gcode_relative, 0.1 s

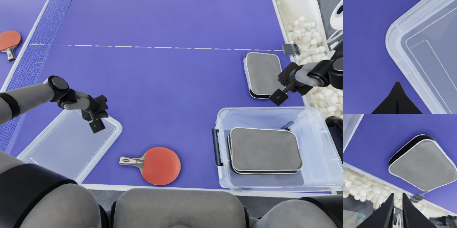R 447 -401 210, 31 -21 -93, 70 71 7, 10. L 357 307 77, 6 -24 -97, -41 88 -24, 0. Camera 49 12 775, 42 2 -91, 4 -100 0

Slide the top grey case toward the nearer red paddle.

T1 G91 G1 X5.7 Y-0.3 Z0.1 A-0.4 B-0.3 C0.6 S8.1
